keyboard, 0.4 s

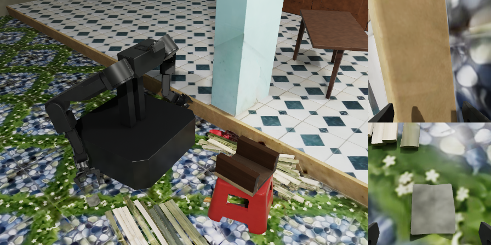R -513 1329 1323, 34 72 -60, -87 0 -49, 94. L 40 1288 2107, 72 62 32, -51 78 -35, 64. Base. Camera 1412, 0 56 83, 100 0 0

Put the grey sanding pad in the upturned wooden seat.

R> d16 f53 s29 k1 q1 B 0 0 -0.1
